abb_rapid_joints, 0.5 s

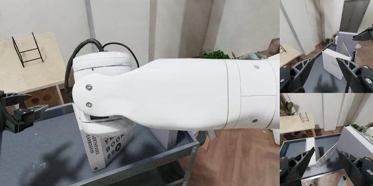R joints 27 -79 -17 -80 158 7 -73, 594 6 309, 73 -12 -67, -16 -99 0, 59. L joints 29 -49 -59 -66 -29 37 -58, 635 182 288, 55 -73 -41, -80 -60 0, 59. Camera 187 66 676, 70 -24 -67, -33 -94 0
T_ROB_R: MoveAbsJ [27.3,-79.2,-17.3,-80.1,158.2,7.1,-73.4], vmax, fine, tool0;
T_ROB_R: g_MoveTo 59.4;
T_ROB_L: MoveAbsJ [28.6,-49.2,-58.5,-66.4,-29.3,37.3,-57.6], vmax, fine, tool0;
T_ROB_L: g_MoveTo 59.1;

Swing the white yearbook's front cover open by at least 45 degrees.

Stop;
